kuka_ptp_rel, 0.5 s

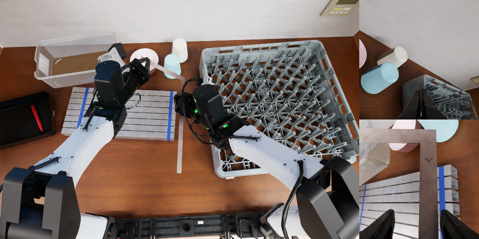R joints 33 95 54 6 -1 52, 393 4 156, 68 45 -58, -6 -75 -65, 43. L joints -11 95 57 21 12 -48, 487 111 240, 87 -41 -28, -5 -64 77, 2. Camera 71 25 795, 37 -2 -93, -4 -100 0

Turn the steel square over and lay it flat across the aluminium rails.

R: PTP_REL {A1 -0.01, A2 2.23, A3 1.31, A4 0.92, A5 0.00, A6 -0.01}
R: GRIP(42.3)
L: GRIP(0.0)
